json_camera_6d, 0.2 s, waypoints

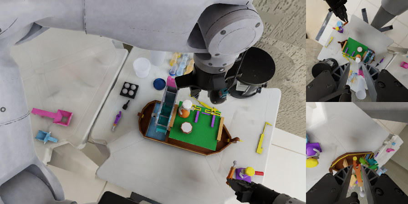R 252 251 676, -49 -15 86, -85 -14 -51, 18. L 125 -20 538, 10 43 90, -98 21 0, 28. Camera 897, 0 -39 -92
{"right": {"position": [0.252, 0.251, 0.676], "rotation": [-0.200, 0.978, 0.055, -0.849, -0.145, -0.508], "gripper": 0.018}, "left": {"position": [0.125, -0.020, 0.538], "rotation": [0.190, 0.878, -0.440, -0.977, 0.214, 0.004], "gripper": 0.028}}

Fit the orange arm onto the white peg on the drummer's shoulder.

{"right": {"position": [0.261, 0.234, 0.665], "rotation": [-0.104, 0.979, 0.178, -0.851, 0.005, -0.525], "gripper": 0.000}, "left": {"position": [0.148, -0.002, 0.527], "rotation": [0.029, 0.887, -0.462, -0.998, 0.051, 0.036], "gripper": 0.027}}
